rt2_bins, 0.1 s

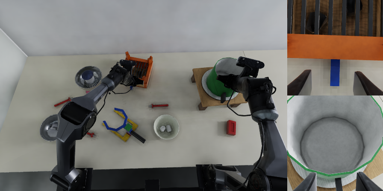R 342 -383 265, 56 -26 -79, -40 -92 1, 39. L 468 66 84, 38 -11 -92, -26 -97 1, 41. Camera -1 -2 857, 44 0 -90, -2 -100 -1

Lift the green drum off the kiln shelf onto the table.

0 141 135 127 131 132 134 169 128 128 128 128 128 128 151
